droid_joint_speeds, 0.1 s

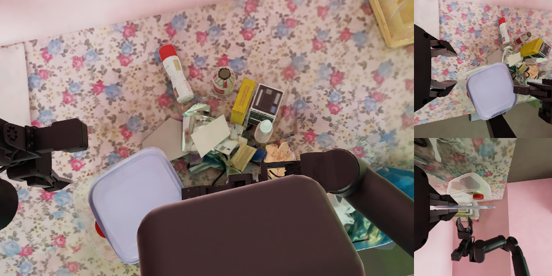R joints 4 -28 32 -89 92 -47 -26, 239 28 121, 15 99 -7, 2 7 100, 8. L joints -3 52 -23 -123 -27 34 -85, 337 248 178, -3 -27 -96, -100 9 0, 59. Camera 99 26 1088, 24 -5 -97, -21 -98 0

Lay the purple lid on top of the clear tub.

[-0.08, 0.22, 0.11, 0.21, 0.16, 0.15, 0.08, 1.00, 0.00, 0.00, 0.00, 0.00, 0.00, 0.00, 0.00, 0.44]
